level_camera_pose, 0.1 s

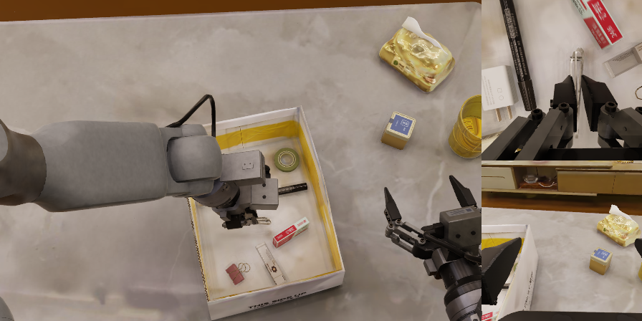R 258 813 322, -19 26 95, 98 2 19, 98. L 25 1020 333, 34 94 1, 2 0 -100, 11. Camera 1064, 0 92 40, 100 0 0
R565703330481526595598502519098 L506755333534594501502500400011

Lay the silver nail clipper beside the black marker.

L512756339534594506511502401000
